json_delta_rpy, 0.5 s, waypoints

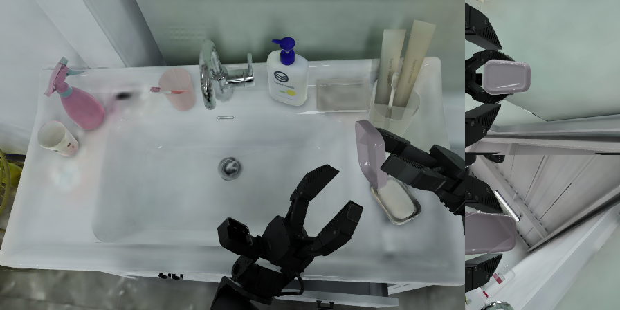R 384 -119 311, 7 83 55, 81 28 -52, 68. L 343 -77 270, 56 -62 54, -81 -27 53, 88. Camera 148 6 869, 37 15 -92, 5 -99 -14

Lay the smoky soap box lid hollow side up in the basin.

{"right": {"position": {"x": 0.5, "y": -0.3, "z": -0.6}, "rotation": {"roll": 0.2, "pitch": 0.1, "yaw": -0.2}, "grip": 0.53}, "left": {"position": {"x": 22.3, "y": -29.1, "z": 20.2}, "rotation": {"roll": 0.2, "pitch": -0.1, "yaw": -0.2}}}
